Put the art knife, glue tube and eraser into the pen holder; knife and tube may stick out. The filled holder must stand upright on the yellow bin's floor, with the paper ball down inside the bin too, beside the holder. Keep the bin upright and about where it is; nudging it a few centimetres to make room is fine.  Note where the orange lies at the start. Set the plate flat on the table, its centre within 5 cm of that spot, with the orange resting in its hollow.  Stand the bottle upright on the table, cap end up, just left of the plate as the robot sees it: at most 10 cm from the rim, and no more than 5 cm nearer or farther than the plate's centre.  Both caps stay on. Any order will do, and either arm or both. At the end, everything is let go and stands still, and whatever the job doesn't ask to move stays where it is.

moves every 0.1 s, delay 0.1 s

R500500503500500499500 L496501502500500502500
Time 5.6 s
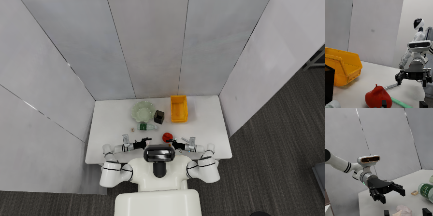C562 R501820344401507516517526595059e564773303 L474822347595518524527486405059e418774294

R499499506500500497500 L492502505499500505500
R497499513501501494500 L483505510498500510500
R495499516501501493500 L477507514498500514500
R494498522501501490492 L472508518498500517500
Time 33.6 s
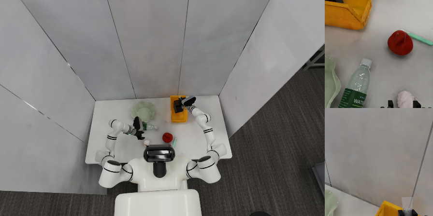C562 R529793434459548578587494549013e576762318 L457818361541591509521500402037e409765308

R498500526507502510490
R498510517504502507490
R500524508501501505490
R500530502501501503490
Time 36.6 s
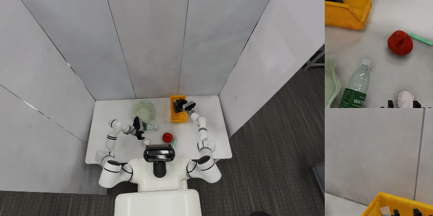C562 R529816441456537582588499547027e562763325 L457818361541591509521500402037e409765308

hold
hold
R502496497498500499500
R504492494496500498500
R510484489494499494500
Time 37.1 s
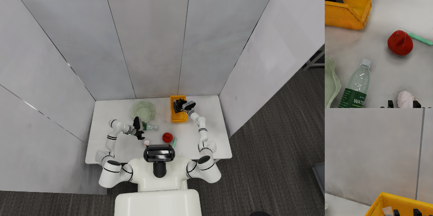C562 R528815440456540580588503547027e566763323 L457818361541591509521500402037e409765308

R514479486492499492500
R515483490495499491500e531490495
R514489487496497487500e525490496
R509491480495495485500
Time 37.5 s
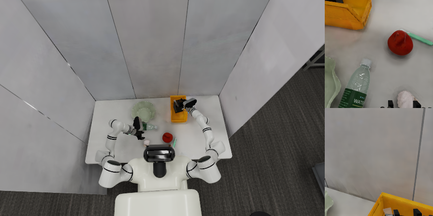C562 R531808434459552575588501548027e576761320 L457818361541591509521500402037e409765308

R505495478498493483500
R503504478501491482500
R500510476500490483500
R499508477501490483500
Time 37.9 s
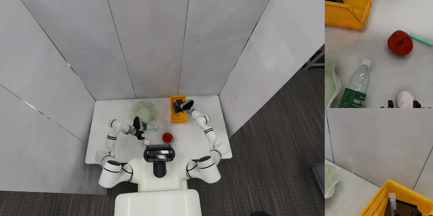C562 R531808425463561570579481559027e582760317 L457818361541591509521500402037e409765308

R499507478501490483500
R498508477500490484500
R498507478500489484500
R498507478500489484500
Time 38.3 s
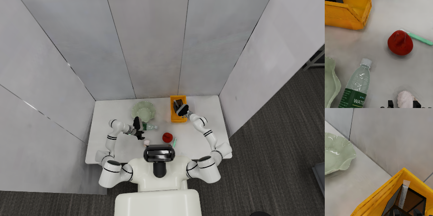C562 R529811415467569565562464570027e584759316 L457818361541591509521500402037e409765308

R499507478500489485500e502501497
R498507478500488485500e501501497
R497508477499488486500
R495507477500487486500
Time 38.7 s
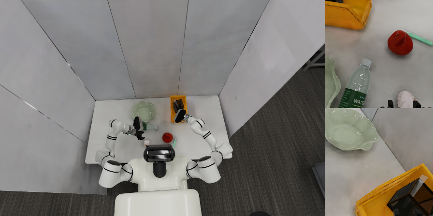C562 R527815405472575559540453579027e585759316 L457818361541591509521500402037e409765308

R498506478500488485500
R497506478499487486500
R497505479499487486500
R498506479499487487500
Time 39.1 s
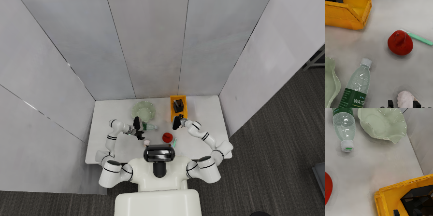C562 R526818395477581554514448584027e586757317 L457818361541591509521500402037e409765308

R496506479499486487500
R498506478499486487500
R496505478498486487500
R497505479498486488500e494498508
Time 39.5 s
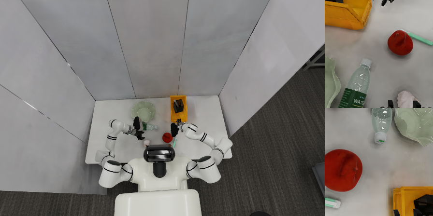C562 R524821385482586548487450586027e585755321 L457818361541591509521500402037e409765308

R495505479498485489500e494499507
R495507476497485489500
R494506477497485489500
R494506478497485489500
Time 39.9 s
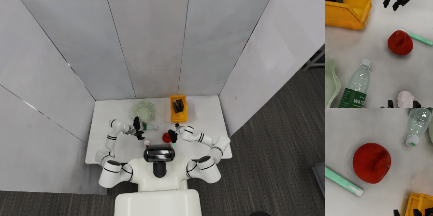C562 R523823376487590541461457581027e583753324 L457818361541591509521500402037e409765308

R493506477497484490500
R493505477496484490500
R494506477496485490500
R494506477496484491500e487501508
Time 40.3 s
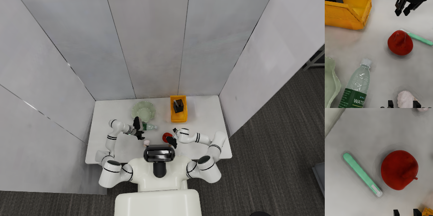C562 R521826367493594534438469572027e578752329 L457818361541591509521500402037e409765308

R494506476495484491500
R494506476495484492500
R493506477495483492500
R495507477495484492500
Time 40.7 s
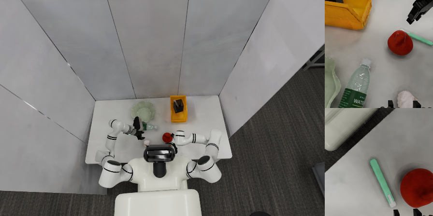C562 R519829356498596526419483556027e573751332 L457818361541591509521500402037e409765308

R496504487497491496500
R497503488498492496500
R498504487497490495500
R496504485496490496500
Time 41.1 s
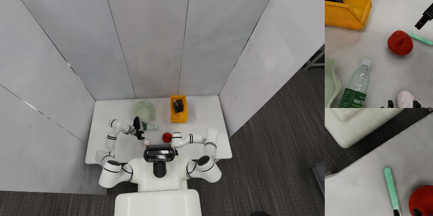C562 R517831350501598522410491543027e570751334 L457818361541591509521500402037e409765308

R498502492498494497500
R499502493499495498500
R499502493498495498500
R498502493498495498500
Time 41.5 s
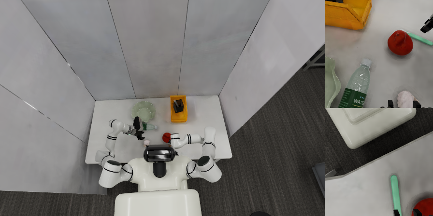C562 R517832347503598519407495536027e567751335 L457818361541591509521500402037e409765308

R498502494499495498500
R499502494499495498500
R499502494498496498500
R500502494498496498500
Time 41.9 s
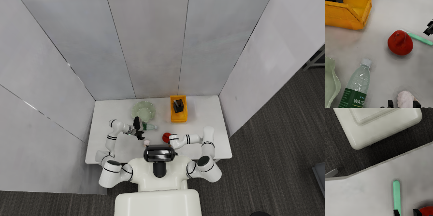C562 R516833345504598517405498530027e565751336 L457818361541591509521500402037e409765308

R500501496499497498500
hold
hold
hold
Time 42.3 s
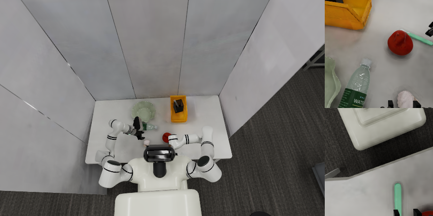C562 R516833344505598517404500528027e564751336 L457818361541591509521500402037e409765308

hold
R500507497
R499515493
R497520492
R497520493
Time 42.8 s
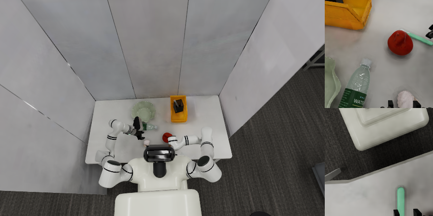C562 R516838341506598517404501527027e564753335 L457818361541591509521500402037e409765308

R497517495
R498512496
R498510499
R499509501
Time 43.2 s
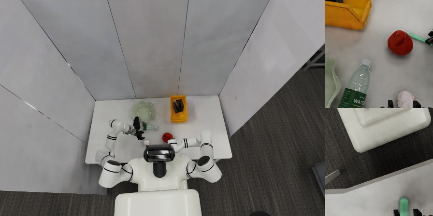C562 R516844340505598516404501528027e563756333 L457818361541591509521500402037e409765308

R500508501
R500507501
R500506501
R499506501
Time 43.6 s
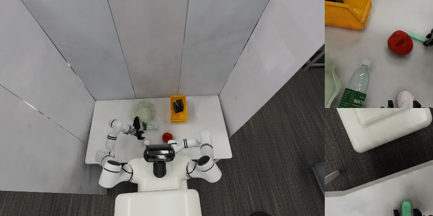C562 R516847340505598517404500528027e563756332 L457818361541591509521500402037e409765308

R499505500
R499503500500500501473
R500503501500500500473
R501502501500500500485
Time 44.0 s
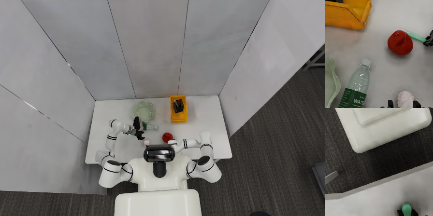C562 R515848340505599516404500528014e563757331 L457818361541591509521500402037e409765308

R501502502501501500487
R501501501501501500487
R501501501500500500486
R501501501
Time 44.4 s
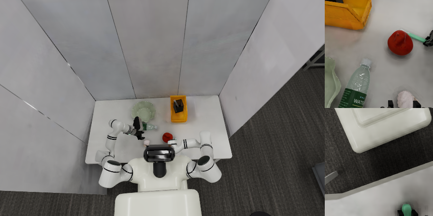C562 R515848340505599517404500528015e563757331 L457818361541591509521500402037e409765308

R501501501
R501501501
R501501501
R501501501
R501501501
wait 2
R501501501
R501497502501501500490
R501493502
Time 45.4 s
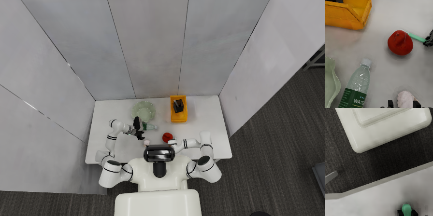C562 R515848340505599517404500528015e564757331 L457818361541591509521500402037e409765308

R501485507502505502490
R501480512504509504490
R504478517506512505490
R505477520507515506490
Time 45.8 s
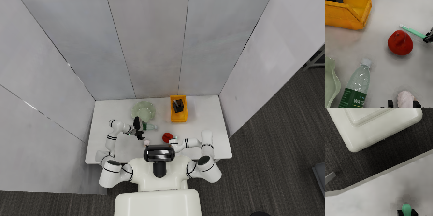C562 R515841344501598521408493539015e566756331 L457818361541591509521500402037e409765308

R505477522507516507490
R505478522506515508490
R505477522506515509490
R505477522507516509490
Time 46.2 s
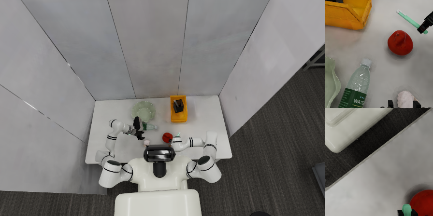C562 R516831352495595530421478558014e572755330 L457818361541591509521500402037e409765308

R505478522506516509490
R505478522506515509490
R505477522506515509490e510505489
R504477521505515510490e509505488
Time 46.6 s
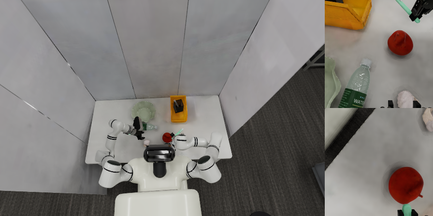C562 R517821362490591539440463571014e577755327 L457818361541591509521500402037e409765308

R504478520505515511490
R504478519505514511490
R505480523504515512490
R504482525504514512490
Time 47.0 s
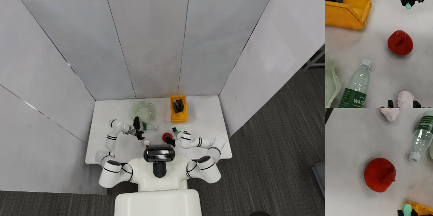C562 R518812370484587547465450579014e580757323 L457818361541591509521500402037e409765308

R504486526504514512490
R504489528504514513490
R506491529503513513490
R506491529503513513490
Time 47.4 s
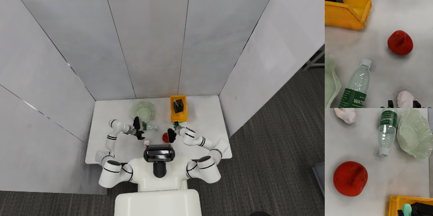C562 R518807382478580555491442581015e583758318 L457818361541591509521500402037e409765308

R505491529503513514490
R504491529503513514490
R503491528502512515490
R503490528502512515490
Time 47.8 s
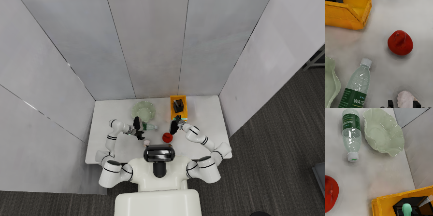C562 R520804394473573562518440578015e583761314 L457818361541591509521500402037e409765308

R503490528502512515490
R502491527502511516490
R502491528501510516490e490510494
R503491528501510516490e488509496
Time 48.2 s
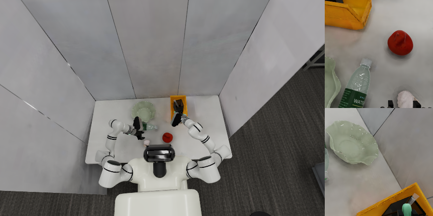C562 R522800406469566569544446572015e581763312 L457818361541591509521500402037e409765308

R500490527501510517490
R501490527501510517490
R502489528501509517490
R501489528501508518490
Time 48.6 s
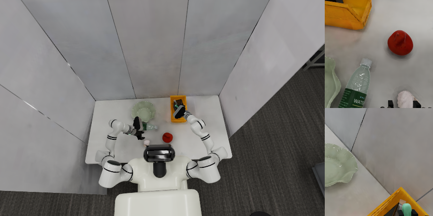C562 R523796418464557574566459563015e577765312 L457818361541591509521500402037e409765308

R501489529501508518490
R501489529500508518490
R501488528500507518490
R501487529500507518490
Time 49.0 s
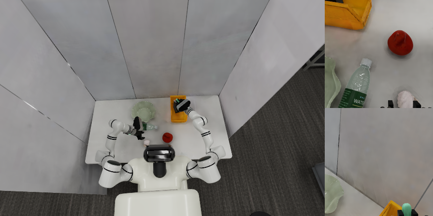C562 R524792430459547578581479555015e575765315 L457818361541591509521500402037e409765308

R501490527500507517490
R501492525500506516490
R500504517500504512490
R500512511501502508490
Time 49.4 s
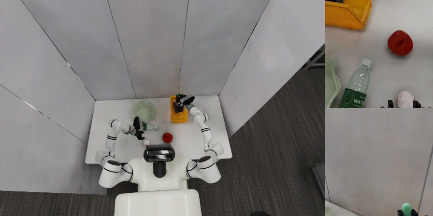C562 R525791439457539581588497548015e572764319 L457818361541591509521500402037e409765308

R499525503500501504490
R498531499
R497519499
R498516499
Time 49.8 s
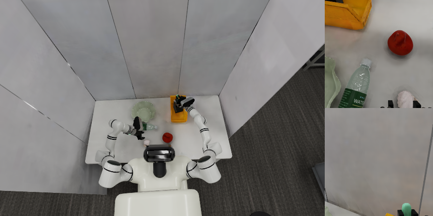C562 R525802440456538581588500547015e569764320 L457818361541591509521500402037e409765308

R499518500
R499522498
R498510500
R498508500
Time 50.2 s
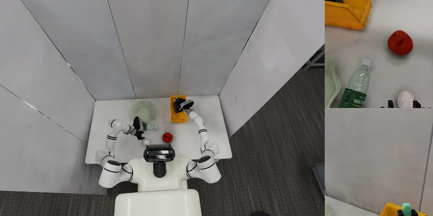C562 R525809439456538582588499547015e566765320 L457818361541591509521500402037e409765308

R499509500
R498510499
R497507500
R498505500
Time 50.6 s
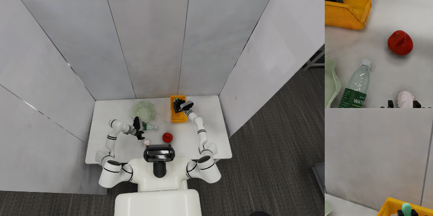C562 R525813439457538582588499547015e564766320 L457818361541591509521500402037e409765308

R499505500
R499505500
R499505500
R498504500e502498502
